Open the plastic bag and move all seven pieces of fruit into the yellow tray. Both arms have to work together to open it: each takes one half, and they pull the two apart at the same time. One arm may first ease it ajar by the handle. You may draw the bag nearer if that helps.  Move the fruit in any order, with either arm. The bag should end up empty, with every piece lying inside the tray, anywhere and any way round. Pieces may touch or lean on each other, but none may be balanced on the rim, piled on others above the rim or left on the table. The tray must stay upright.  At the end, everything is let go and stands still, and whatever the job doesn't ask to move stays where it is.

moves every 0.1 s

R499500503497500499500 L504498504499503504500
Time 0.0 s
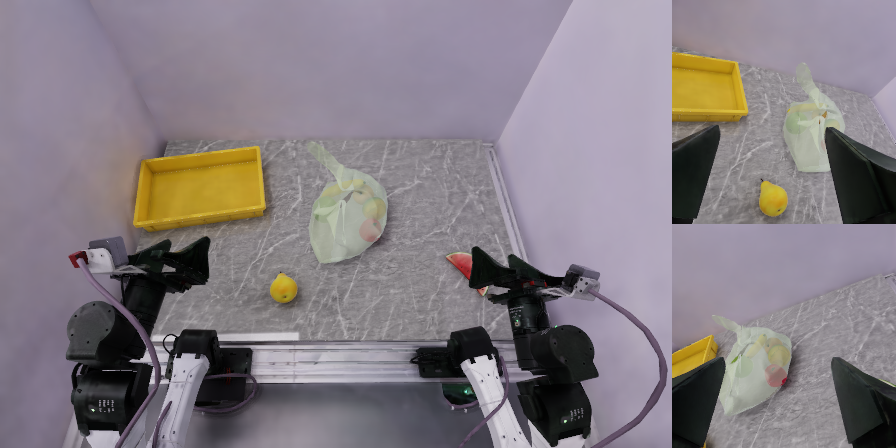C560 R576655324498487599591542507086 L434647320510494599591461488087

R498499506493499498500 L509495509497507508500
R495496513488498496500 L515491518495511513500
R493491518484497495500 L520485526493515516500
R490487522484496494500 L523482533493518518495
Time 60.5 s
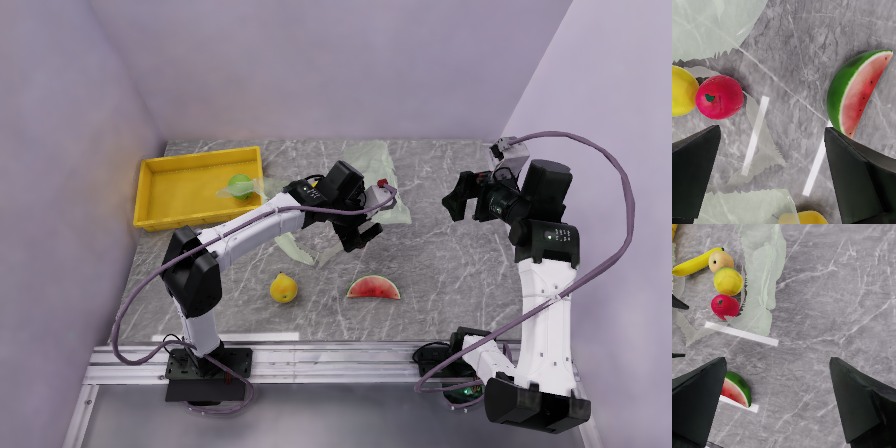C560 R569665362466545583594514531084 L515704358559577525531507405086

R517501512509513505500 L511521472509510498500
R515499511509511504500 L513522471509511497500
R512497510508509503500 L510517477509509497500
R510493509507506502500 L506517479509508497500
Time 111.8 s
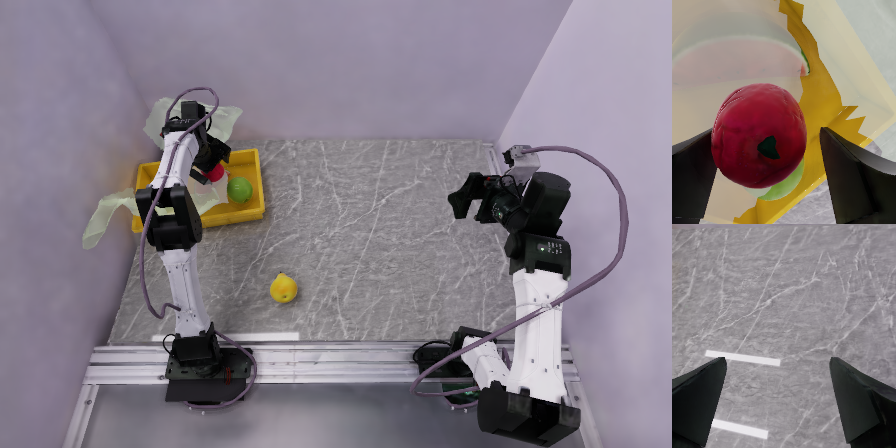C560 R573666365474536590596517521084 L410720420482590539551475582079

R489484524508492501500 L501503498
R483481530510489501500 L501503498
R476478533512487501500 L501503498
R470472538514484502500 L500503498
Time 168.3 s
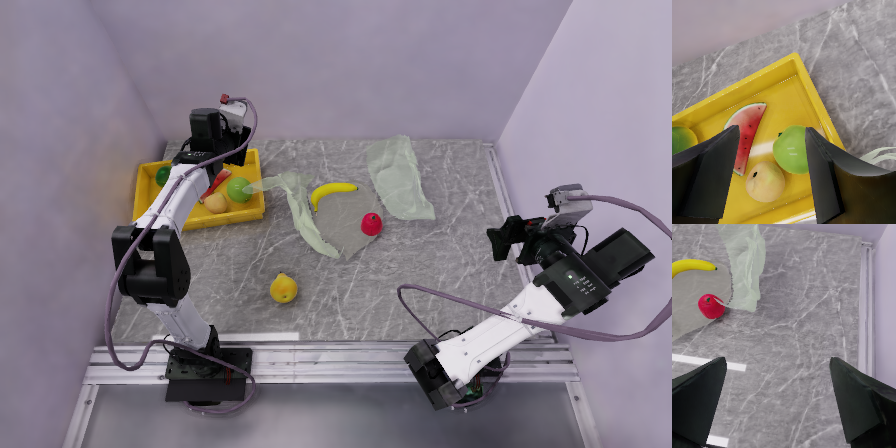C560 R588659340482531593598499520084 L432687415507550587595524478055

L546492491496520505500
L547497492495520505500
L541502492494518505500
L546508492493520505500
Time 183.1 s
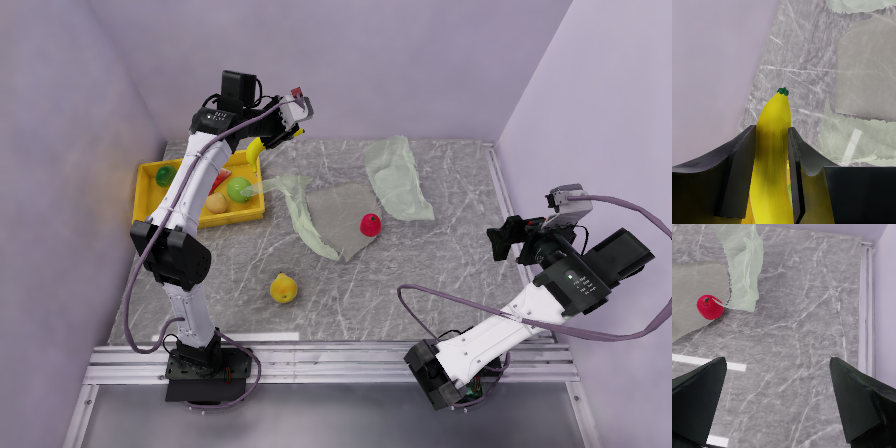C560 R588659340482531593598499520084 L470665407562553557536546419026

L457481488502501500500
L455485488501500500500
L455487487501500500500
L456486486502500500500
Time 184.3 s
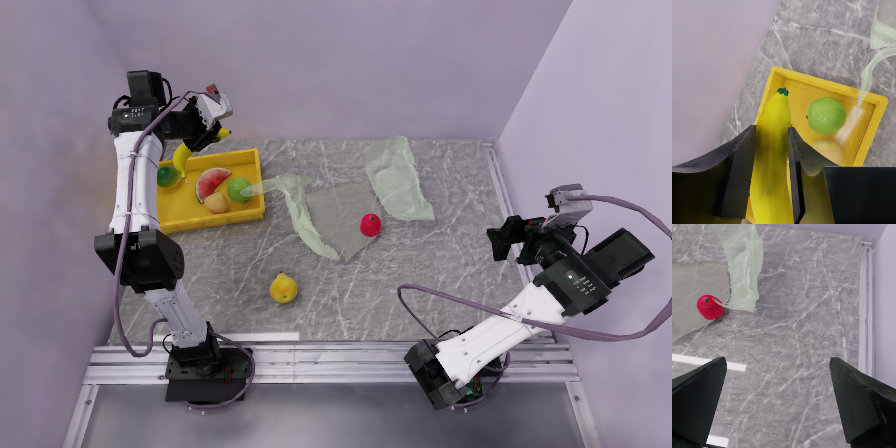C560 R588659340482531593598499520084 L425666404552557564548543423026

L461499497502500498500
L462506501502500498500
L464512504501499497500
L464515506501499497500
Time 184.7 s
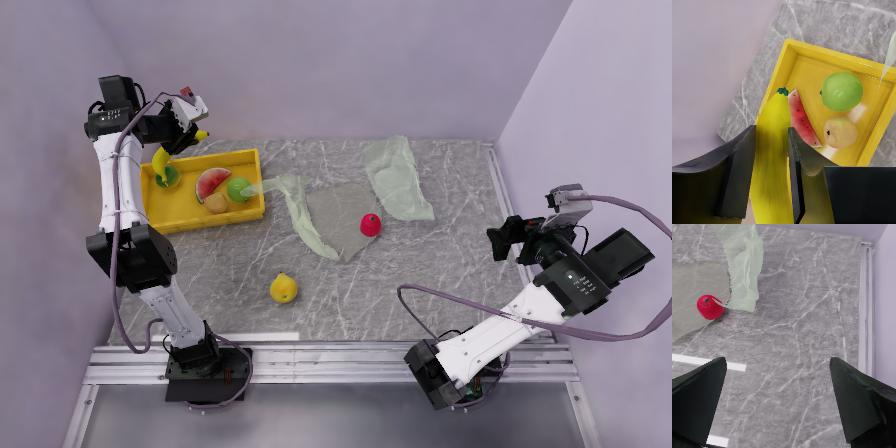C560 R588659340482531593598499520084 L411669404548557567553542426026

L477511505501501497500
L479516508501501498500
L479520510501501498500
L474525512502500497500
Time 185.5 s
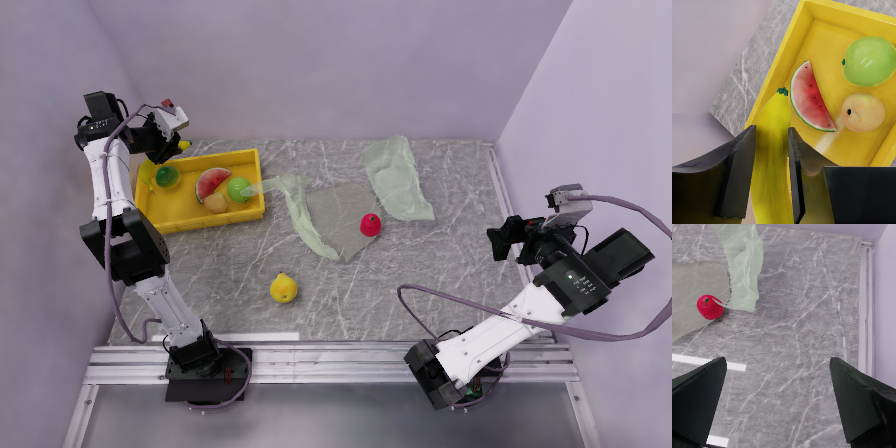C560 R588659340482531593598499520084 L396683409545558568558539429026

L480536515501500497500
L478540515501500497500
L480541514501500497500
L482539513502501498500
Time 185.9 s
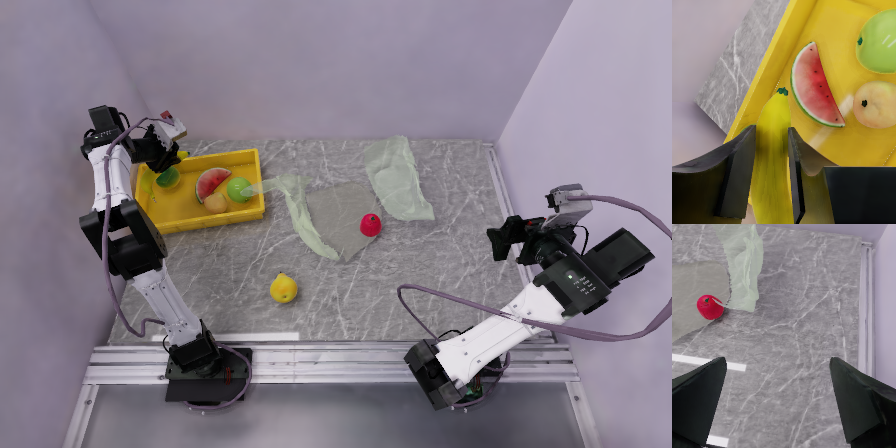C560 R588659340482531593598499520084 L390697412544560567562535429026

L483538511503501498500
L483538510503501498500
L484539508503501497500
L485540508502501497500
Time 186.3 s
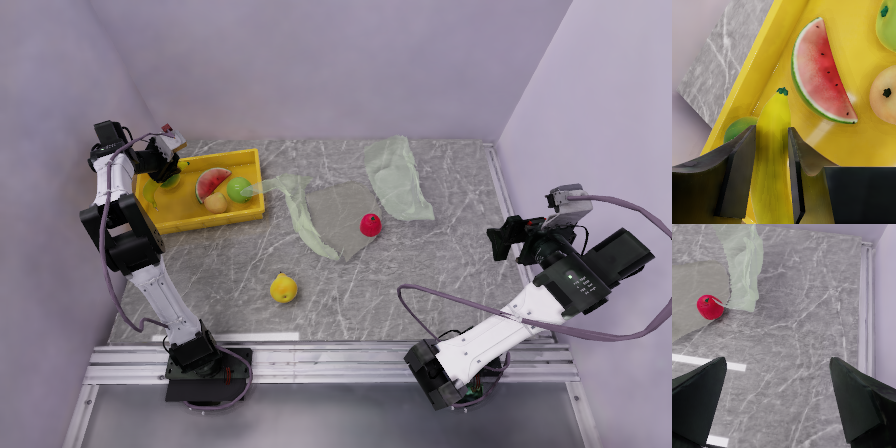C560 R588659340482531593598499520084 L385710414543561567564533430026

L487540506502501497500
L491527505503501498500
L496524504503502498500
L498519504504502498500
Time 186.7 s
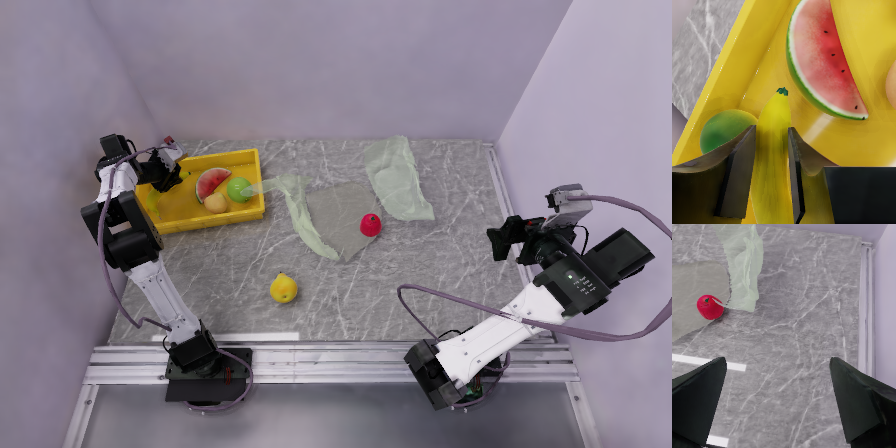C560 R588659340482531593598499520084 L382721414542561567565531431026

L499519504503503498500
L500522503502502497500
L501516502502502497500
L502513500502502497500
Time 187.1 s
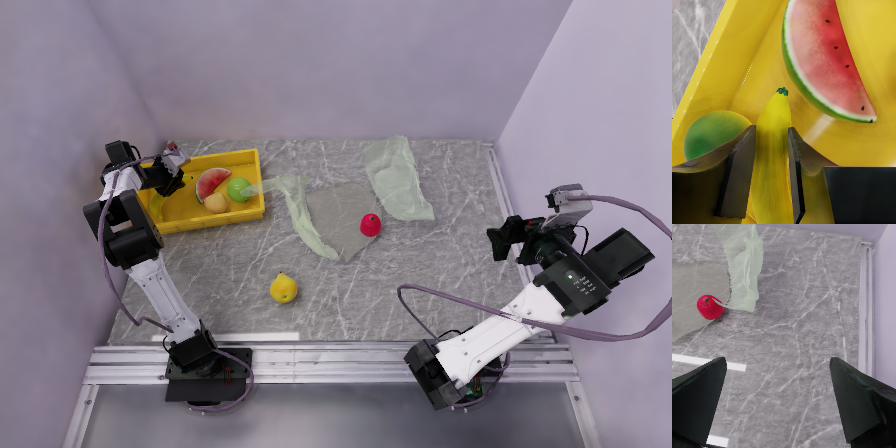C560 R588659340482531593598499520084 L382727415542561567565531431026

L502508499502503497500
L503508499501503497500
L504510498500503496500
L504511498500502496500
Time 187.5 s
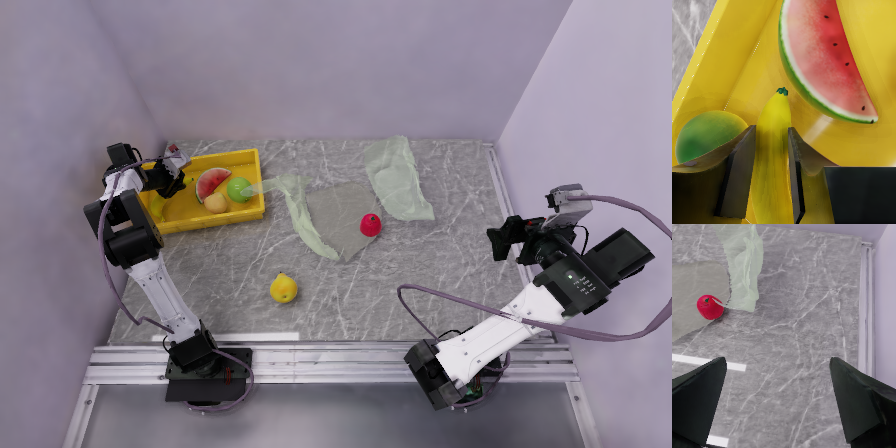C560 R588659340482531593598499520084 L382729415542561567565531430026

L505512497500502496500
L505510497500503496500
L504507498501503497521
L504504499501503497521
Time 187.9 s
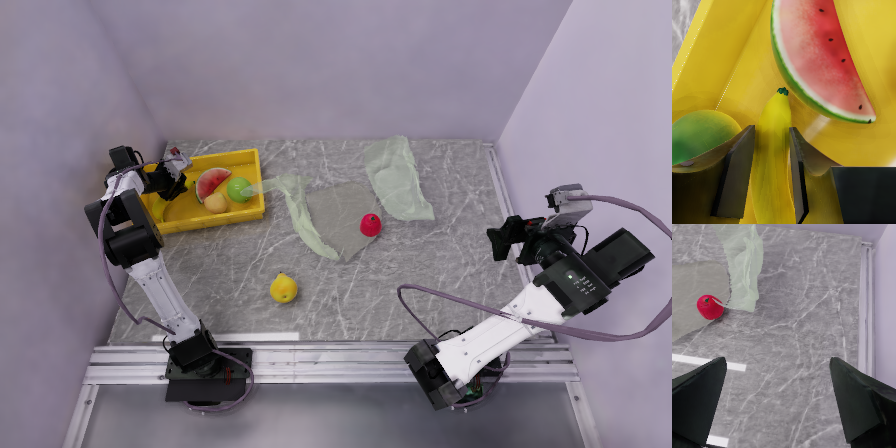C560 R588659340482531593598499520084 L382731414543562566565530430037

L504503499501502497518
L504502499501502497500
L504502499501503497500
L503502499501502497500
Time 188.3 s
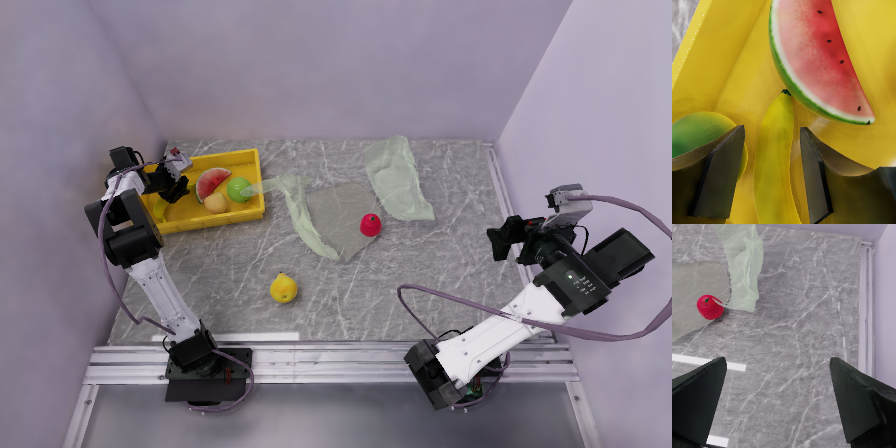C560 R588659340482531593598499520084 L383731414544561566565529430046

L502502499501502497500
hold
hold
hold
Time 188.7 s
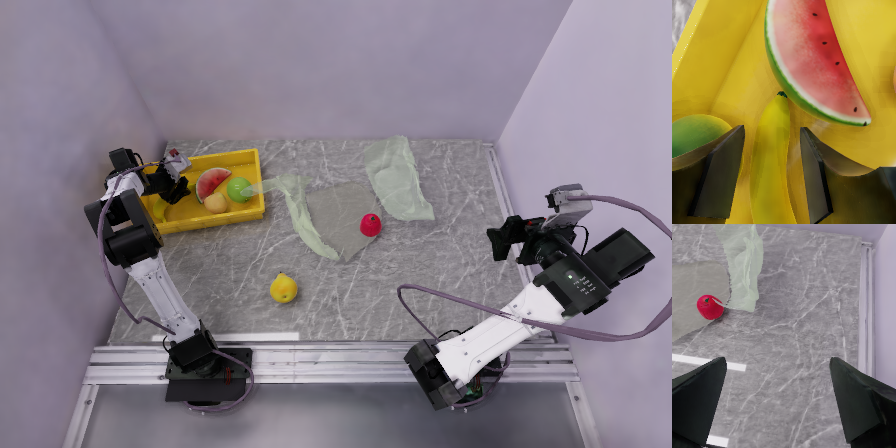C560 R588659340482531593598499520084 L383732414546559566565528429046

hold
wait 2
L502492497498500500500
L504485493496500499500
L509468491495501498500
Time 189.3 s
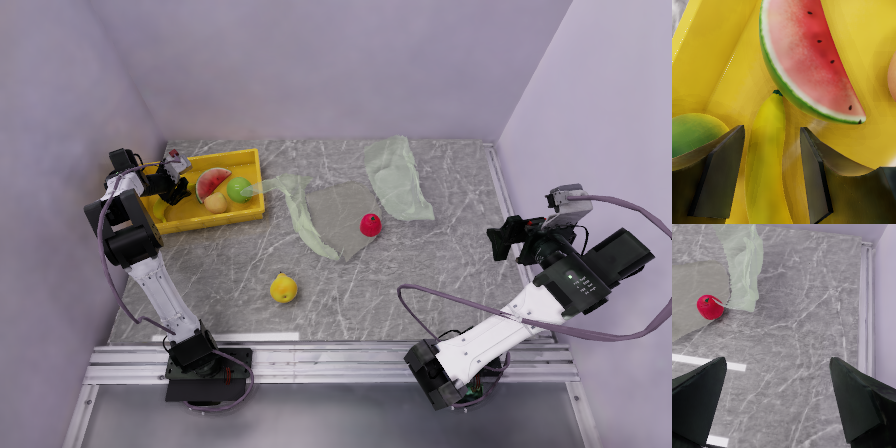C560 R588659340482531593598499520084 L384732413547560564565525428046

L512450491496502499500
L523431491498505500511
L535419489499508501511
L531431489500507501517
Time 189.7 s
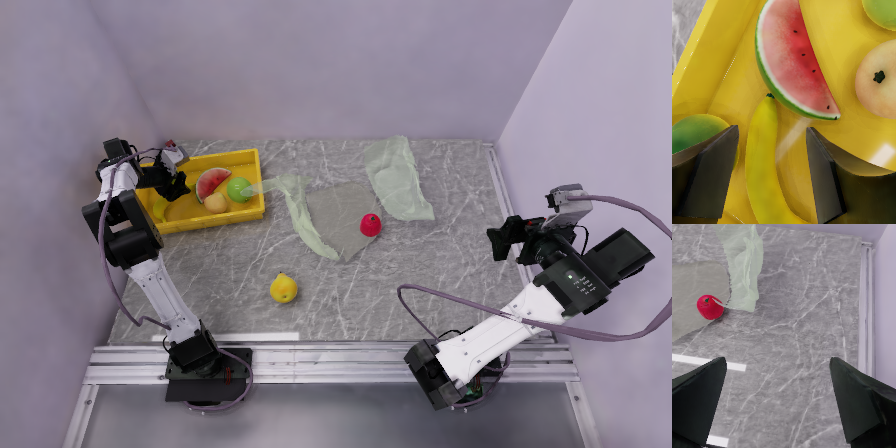C560 R588659340482531593598499520084 L387721411550562560563521425057

L540429489500508501510
L543432485499509501507
L550431483499511501509
L540441486500509501508
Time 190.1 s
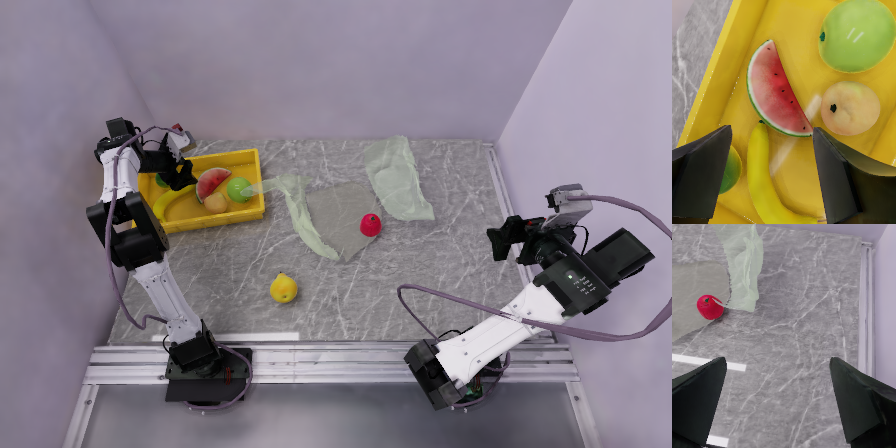C560 R588659340482531593598499520084 L398707410555563555556520420070

L544438484501509501506
L549441483502510501506
L559441482502513501506
L547450484503510501508
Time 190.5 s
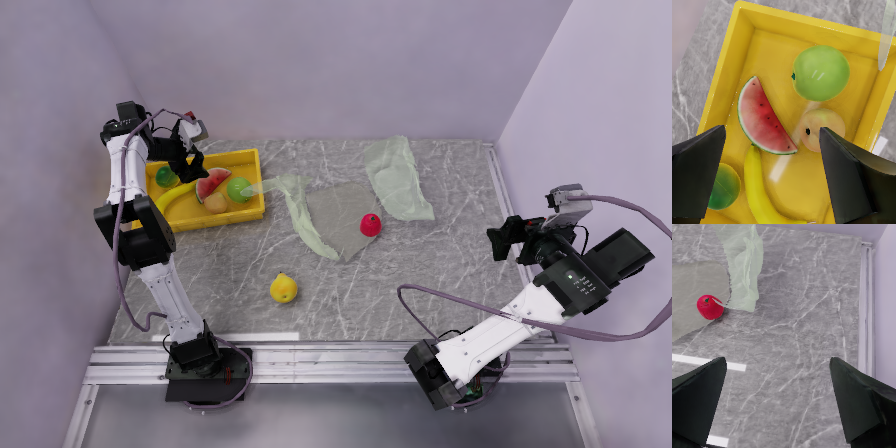C560 R588659340482531593598499520084 L410696408560563549548520415078

L547455484504510501500
L543461483504509500500
L544463484504509501500
L535467486504507500500
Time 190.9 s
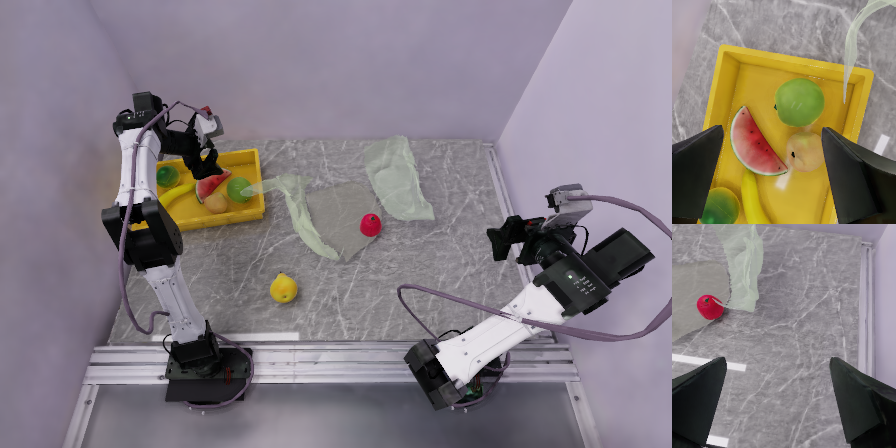C560 R588659340482531593598499520084 L422690406565563543540520411081

L540468486505509500500
L541467486505509500500
L547467485506510500500
L536469486505507500500
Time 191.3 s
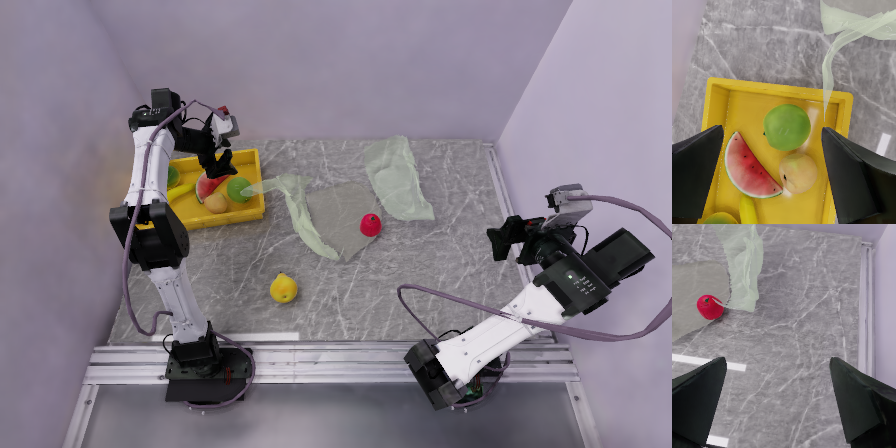C560 R588659340482531593598499520084 L433688405568562538532521408081

L541470485506508500500
L541473485505508499500
L546475484505509499500
L536479487504507499500
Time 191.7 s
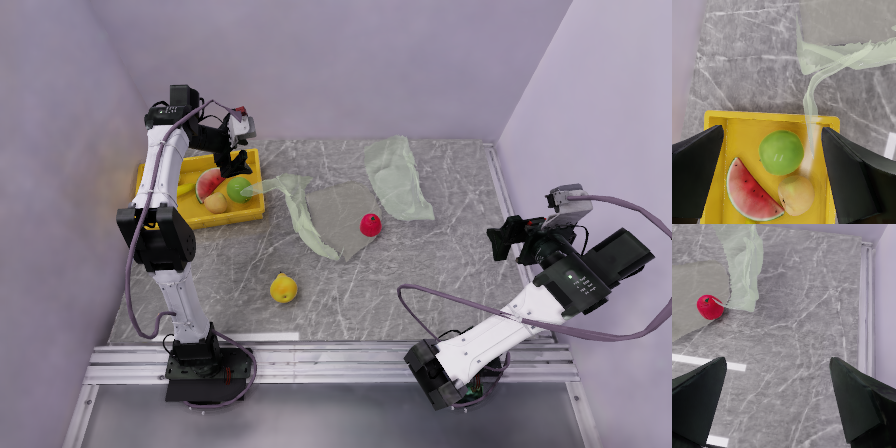C560 R588659340482531593598499520084 L445685402572561533523524406081

L540482486503508499500
L540483486503508498500
L545483484503509498500
L536483486503506498500
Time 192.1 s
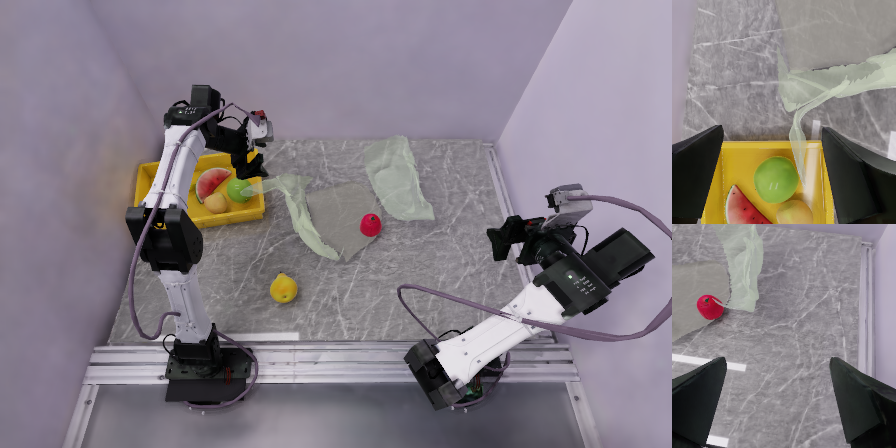C560 R588659340482531593598499520084 L456685400575561526514524404081

L539485485503507498500
L539486486503507498500
L544486485503508498500
L535484487503506498500
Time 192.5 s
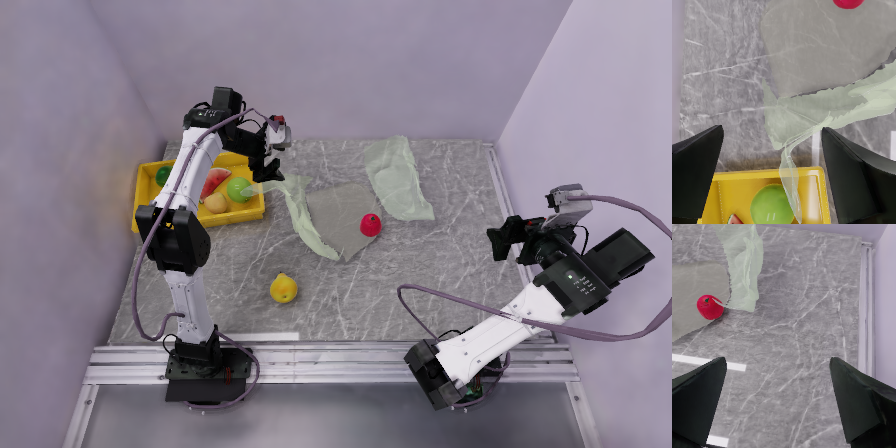C560 R588659340482531593598499520084 L468685398577560520506525403081

L538489486502507499500
L538493487502507499500
L543497487501508499500
L534498491501506499500
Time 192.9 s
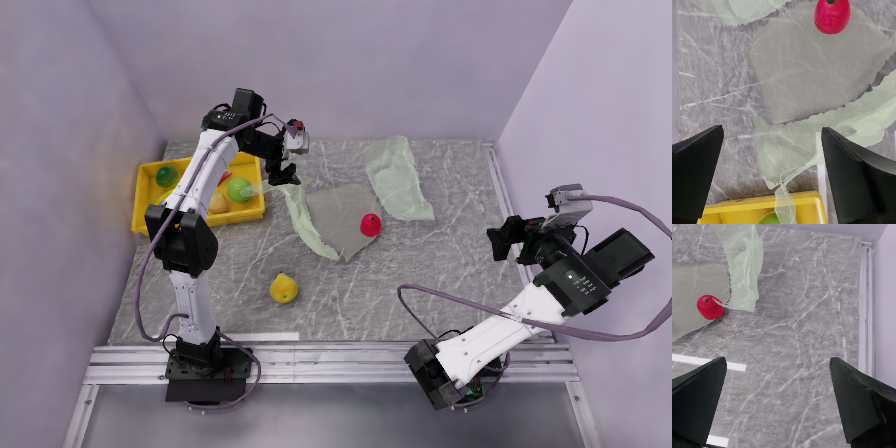C560 R588659340482531593598499520084 L479685394579559514497526403081

L536505491499507500500
L536511493498507500500
L540515493498508501500
L532508496499505500500
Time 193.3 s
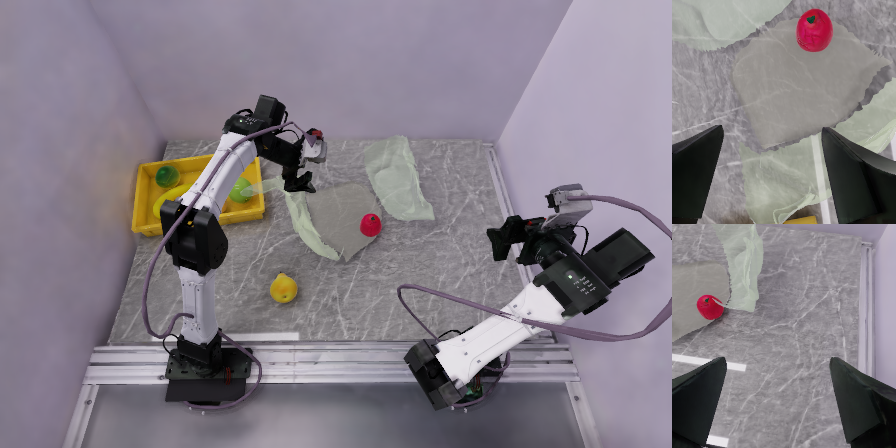C560 R588659340482531593598499520084 L489691392579561505489522403081

L534507494500506500500
L533508495500506500500
L537513495500507501500
L528512498500504501500
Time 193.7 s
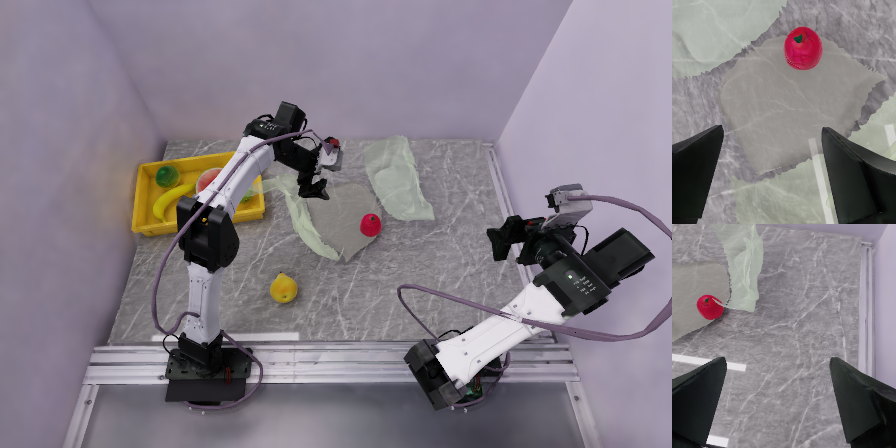C560 R588659340482531593598499520084 L498696390579561497482520404081

L529518495498505502500
L528519495498505502500
L530524495497505502500
L523520496498504502500
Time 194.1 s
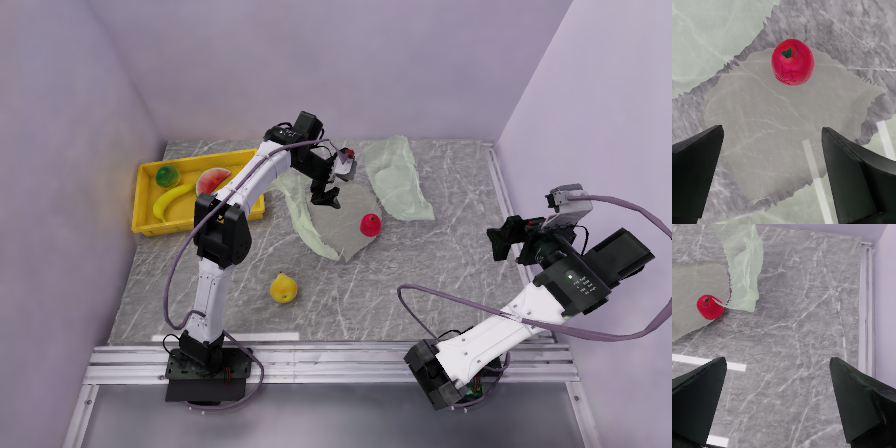C560 R588659340482531593598499520084 L506705388577562490475515404081

L525520494497504502500
L524515495498504502500
L524513497499504502500
L522515495498504502500
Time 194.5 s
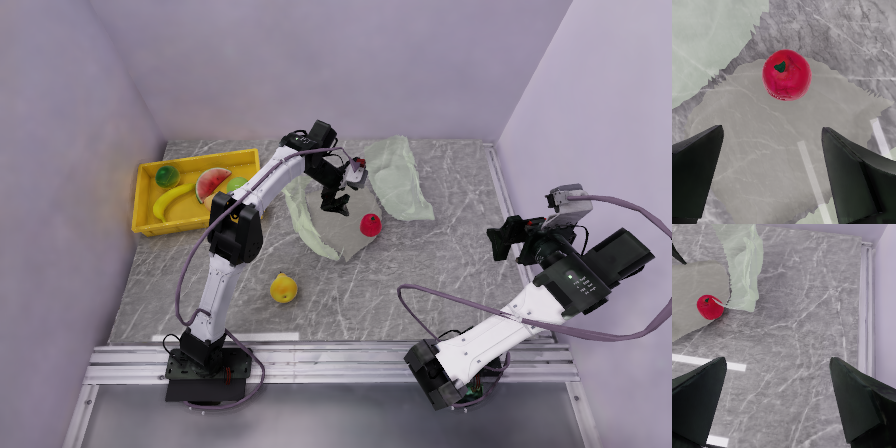C560 R588659340482531593598499520084 L512712388576563485471512405081

L517513492497503503500
L513509493498502502500
L511504495499502502500
L510501496
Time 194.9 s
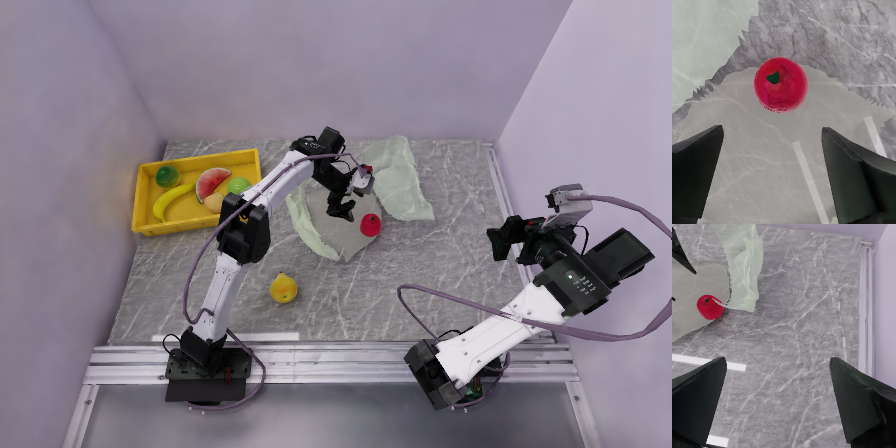C560 R588659340482531593598499520084 L516717387575564481468509406081

L511500496
L510502494499502502500
L510502495
L510504496
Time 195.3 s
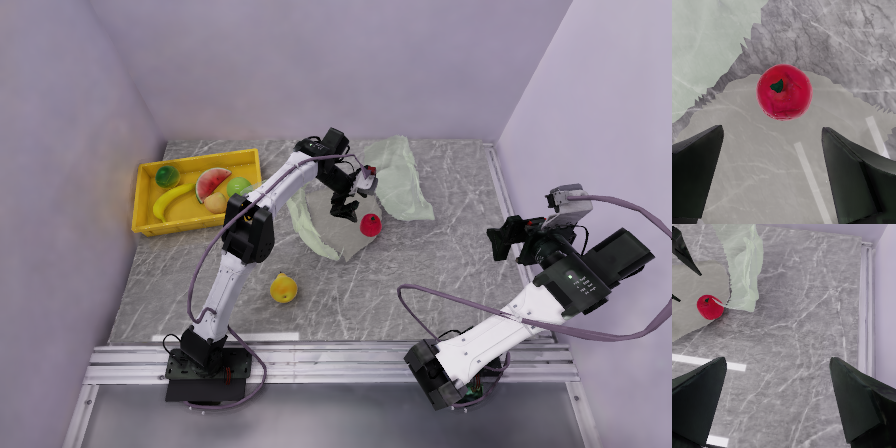C560 R588659340482531593598499520084 L518719387574564480467509406081

L507503495
L505499495
L504497496
L504496496
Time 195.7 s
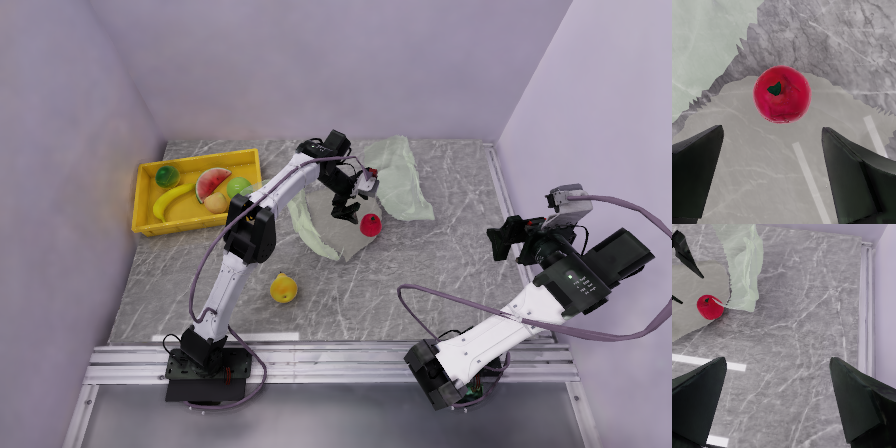C560 R588659340482531593598499520084 L519720387574564479466509406081

L504496496
L504496496
L503496497
L502497498
hold
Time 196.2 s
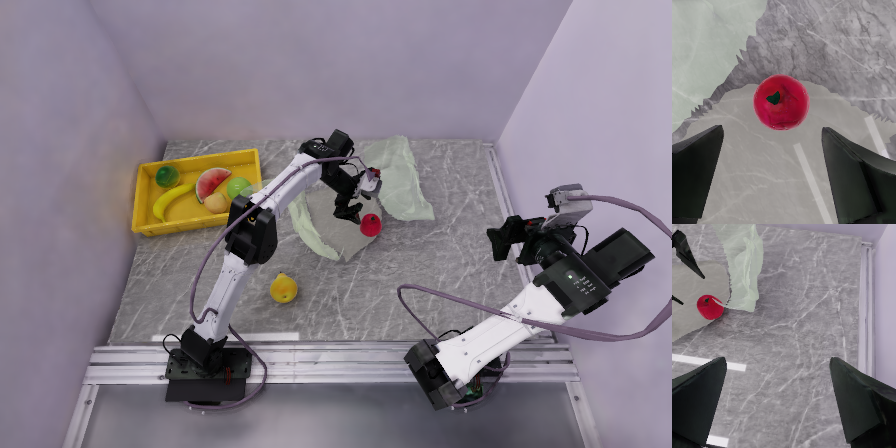C560 R588659340482531593598499520084 L520719386574564479466509407081

L497501501
L497502501
L498501501
L498501502
